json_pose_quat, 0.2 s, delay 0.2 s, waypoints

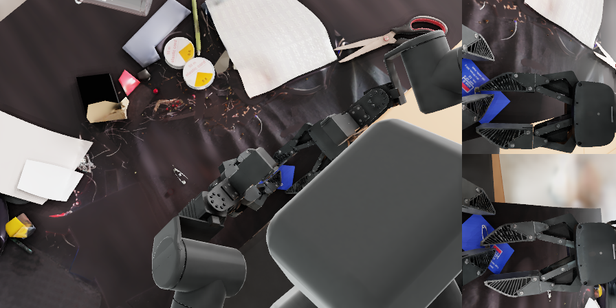R 187 -69 15, -2 84 -55, 100 0 -3, 46. L 220 -58 16, 6 -66 -75, -100 -7 -2, 46. Camera 138 91 1028, 14 -11 -98, -60 -80 0
{"right": {"position": [0.187, -0.069, 0.015], "rotation": [0.346, -0.628, -0.617, -0.326], "gripper": 0.046}, "left": {"position": [0.220, -0.058, 0.016], "rotation": [0.235, 0.681, -0.641, 0.267], "gripper": 0.046}}

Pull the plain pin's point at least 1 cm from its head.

{"right": {"position": [0.186, -0.069, 0.024], "rotation": [0.342, -0.629, -0.618, -0.324], "gripper": 0.045}, "left": {"position": [0.222, -0.060, 0.011], "rotation": [0.243, 0.654, -0.670, 0.255], "gripper": 0.045}}
